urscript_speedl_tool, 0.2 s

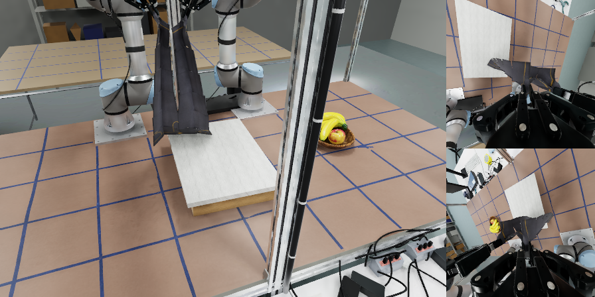R -232 197 1126, 42 90 12, -91 42 1, 12. L -130 208 1145, -42 90 -12, -81 -44 -39, 11. Camera 815, 0 55 83, 100 0 0

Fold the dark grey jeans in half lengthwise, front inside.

speedl(in_tool([0.004, 0.008, -0.034, 0.10, -0.02, -0.20]), a=5) # right
rq_move(254) # right
speedl(in_tool([-0.009, 0.051, 0.003, -0.12, -0.02, 0.10]), a=5) # left
rq_move(255) # left
